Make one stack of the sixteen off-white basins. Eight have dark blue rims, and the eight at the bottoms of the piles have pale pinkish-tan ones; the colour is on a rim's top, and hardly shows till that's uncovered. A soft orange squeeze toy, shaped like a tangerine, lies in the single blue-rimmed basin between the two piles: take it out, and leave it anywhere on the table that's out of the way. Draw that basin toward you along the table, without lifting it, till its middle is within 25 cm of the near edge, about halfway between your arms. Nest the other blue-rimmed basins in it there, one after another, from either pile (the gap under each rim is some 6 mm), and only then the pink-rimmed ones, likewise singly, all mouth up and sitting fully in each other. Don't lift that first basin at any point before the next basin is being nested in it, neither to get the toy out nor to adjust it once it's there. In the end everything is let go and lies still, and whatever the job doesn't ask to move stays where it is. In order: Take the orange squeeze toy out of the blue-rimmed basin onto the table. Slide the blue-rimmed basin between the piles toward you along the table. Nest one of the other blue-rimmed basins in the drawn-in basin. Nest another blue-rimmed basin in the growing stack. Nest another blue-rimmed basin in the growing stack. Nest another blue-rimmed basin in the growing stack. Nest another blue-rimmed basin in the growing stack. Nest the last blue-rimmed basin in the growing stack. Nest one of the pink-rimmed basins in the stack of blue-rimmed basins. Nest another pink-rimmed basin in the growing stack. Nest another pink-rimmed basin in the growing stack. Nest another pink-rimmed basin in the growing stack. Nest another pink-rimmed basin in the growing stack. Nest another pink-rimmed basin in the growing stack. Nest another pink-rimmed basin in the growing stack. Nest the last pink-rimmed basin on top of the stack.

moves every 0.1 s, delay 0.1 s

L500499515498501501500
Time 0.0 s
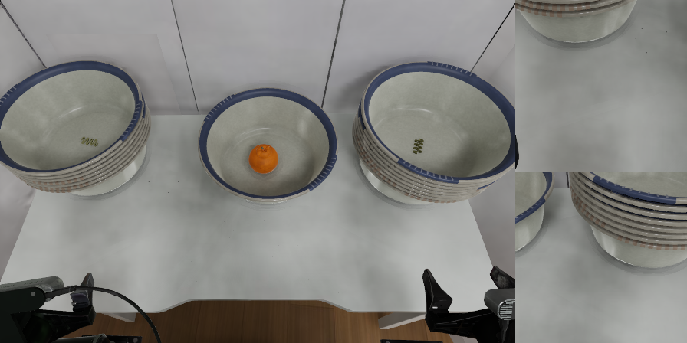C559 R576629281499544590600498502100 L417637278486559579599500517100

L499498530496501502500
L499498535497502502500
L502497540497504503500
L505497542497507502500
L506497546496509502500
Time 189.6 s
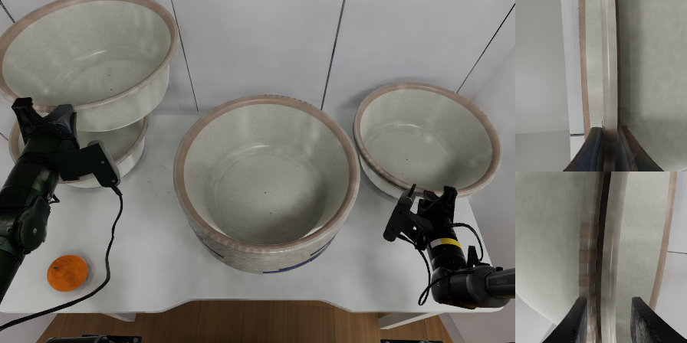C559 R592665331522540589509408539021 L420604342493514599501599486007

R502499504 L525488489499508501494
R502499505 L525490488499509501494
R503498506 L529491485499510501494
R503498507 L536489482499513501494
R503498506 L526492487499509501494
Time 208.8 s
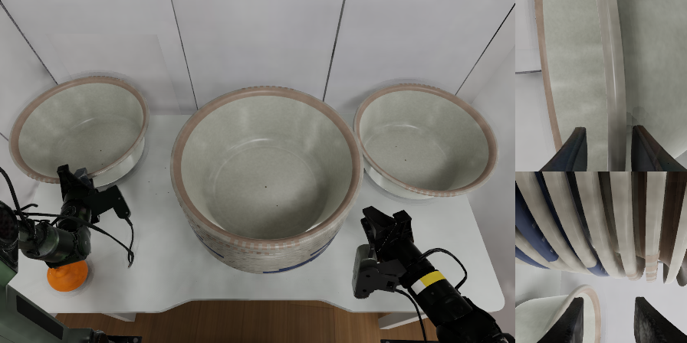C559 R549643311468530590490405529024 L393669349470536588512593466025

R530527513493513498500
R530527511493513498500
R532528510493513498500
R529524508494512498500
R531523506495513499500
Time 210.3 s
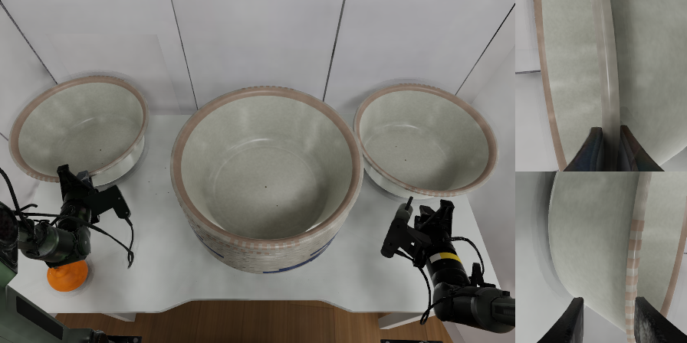C559 R589668323520547586511412546024 L394669349470536588512593466008

R508502515506501498500 L500466499507500503494
R505499514504500498500 L500455499509500503494
R502499512 L499450501511500504494
R502501509 L499445504511500504494
R501502508 L499443504510500503494
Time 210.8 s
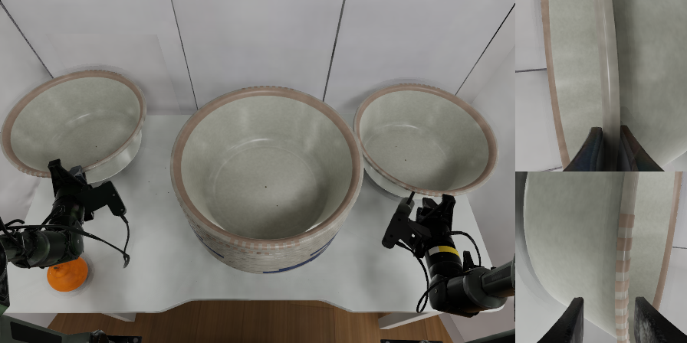C559 R592669329523541588510409539024 L394659347470534589511594468008

R501503507 L499443505508500503494
R500504504 L499455505508500503494
R499505502 L499460505507500503494
R499506501497499500500 L498462505506500502494
R499506501497499500500 L498460505507500502494
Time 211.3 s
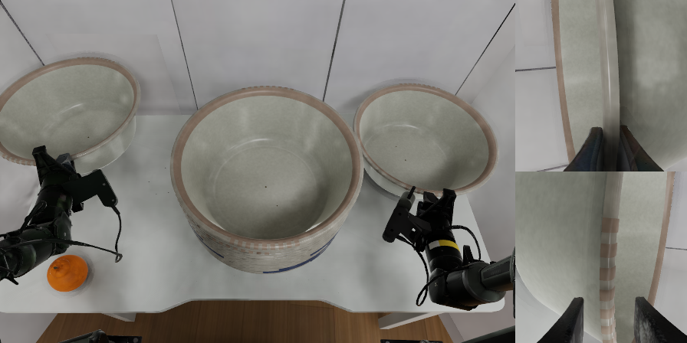C559 R593668331523539589510408538024 L394647347469532590510595470007

R499506501497499500500 L498461506508500502494
R499506500497499500500 L499464506508500502494
R499506500497499500500 L499467506507500502494
R499506500497499500500 L499469505507500502494
R499506500497499500500 L499470505508500502494
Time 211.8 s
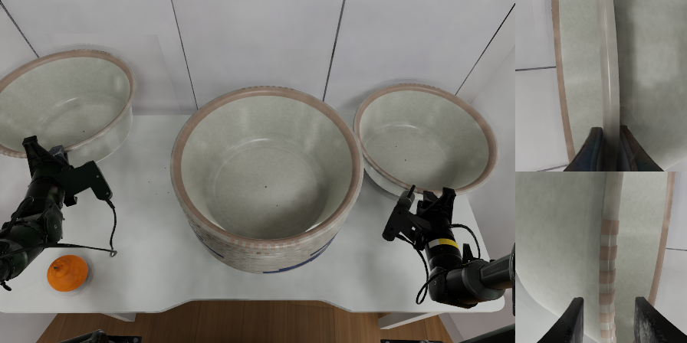C559 R593668332523539589510408538024 L394640347469532589510595469007

R499505500 L499470505508500503494
R499503500 L499472505508500503494
R500501501 L498474505508500503494
R500500503 L498476505508500502494
R500499503 L498477505508500502494
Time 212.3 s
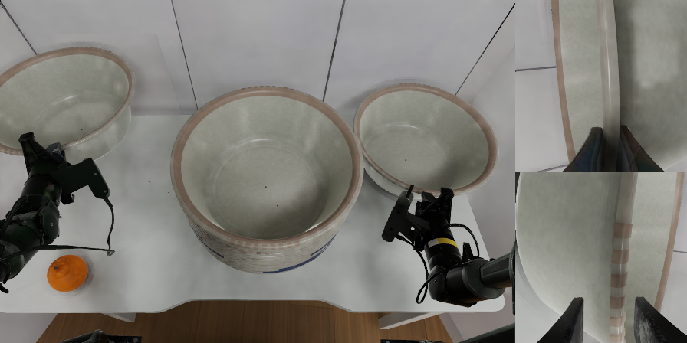C559 R593669332522542588510409540024 L394638347469532589509595469007

L499477506508500502494
L499477506508500502494
L499479505508500502494
L499485503506500502494
L499491502503500501494
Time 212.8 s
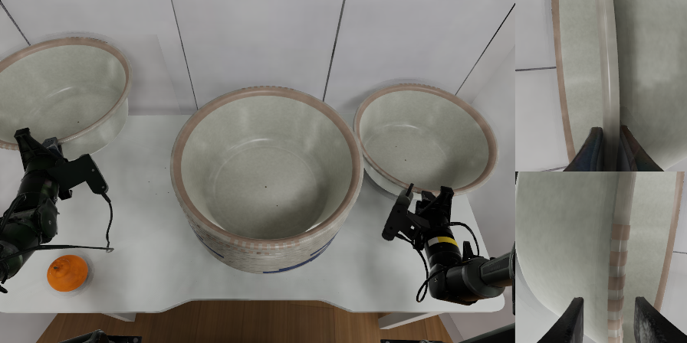C559 R593669333522542588510409540024 L393633348469527591508596475007

L500497501
hold
L500502499
L500502499
L500502499
L500502500
L500502500
L500502500
hold
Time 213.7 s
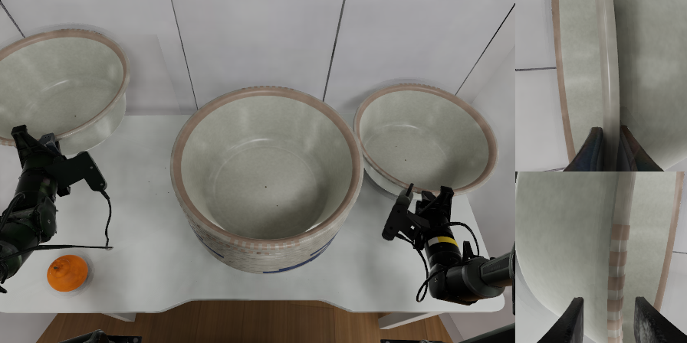C559 R593669333522542588510409540024 L393632349468526591508597476007

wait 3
L509489499500502500494
L519477498500505500494
L520475498500505500494
L522470497501506499494
L524468496501506499494
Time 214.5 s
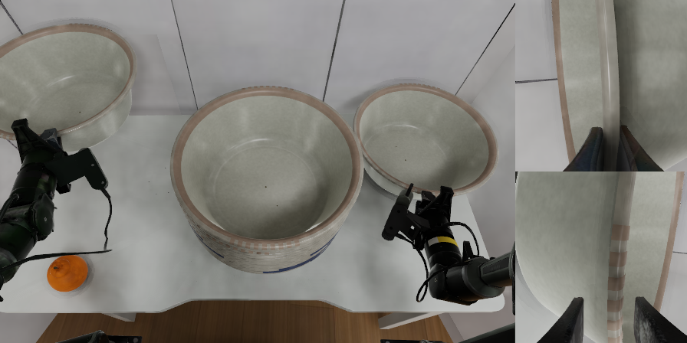C559 R593669333522542588510409540024 L399625348473526593506597475007

L527466495500507499494
L520476497500506500494
L520476496500506499494
L522473495499506499494
L527467494499508499494
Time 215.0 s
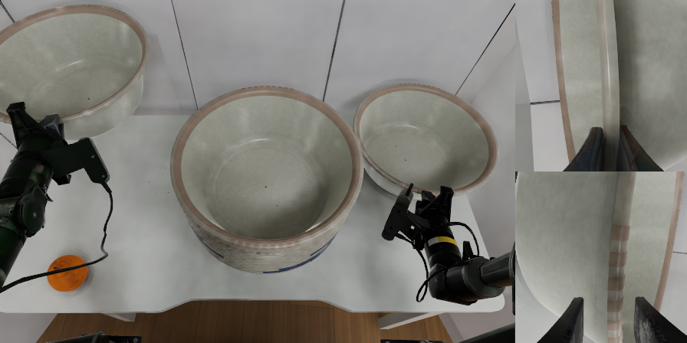C559 R593669333522542588510409540024 L406615347480526594505597475007

L519475496500505499494
L521476495500506500494
L525475493500508500494
L531472491499509500494
L523478493500507500494
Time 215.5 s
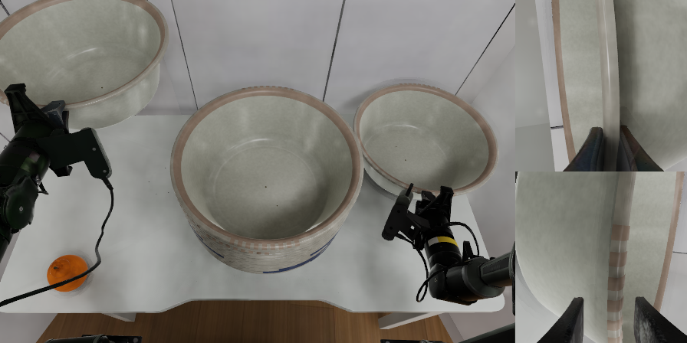C559 R593669333522542588510409540024 L416603345489527596502596473007

L524480492500508498494
L528481490500509499494
L536478488500512500494
L527483491500509498494
L527485489500509499494
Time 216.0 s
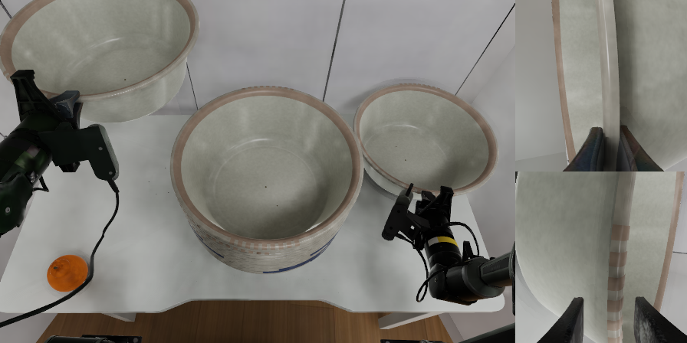C559 R593669333522542588510409540024 L427595341502527596498596473007

L531487486500511500494
L539486483500514499494
L527489488500510499494
L527491486500510500494
L532493482500512499494
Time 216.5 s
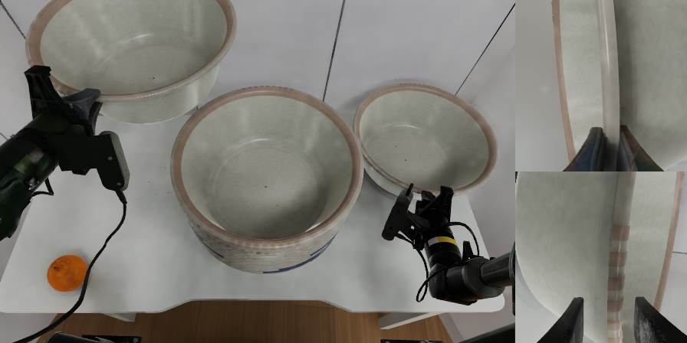C559 R593669333522542588510409540024 L440589336516526595494596474007

L539494478500515499494
L527495484500510499494
L526496482500511499494
L528497478500512500494
L533498474500515500494
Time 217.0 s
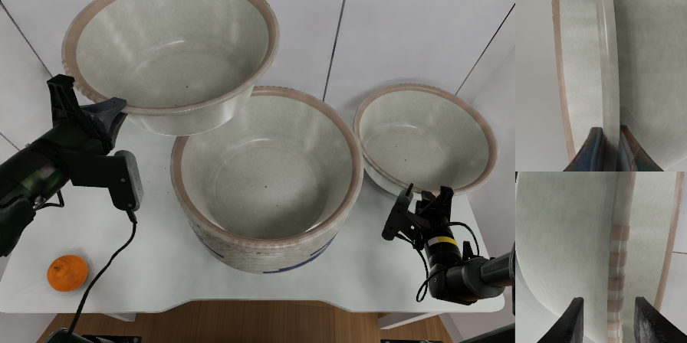C559 R593669333522542588510409540024 L451588329531527591490596475007

R501500501 L535499470500516499494
R501500502 L533501469500516500494
R501501502 L531503469499516500494
R501501502 L528509469499516500494
R501501502 L526514467499516500494
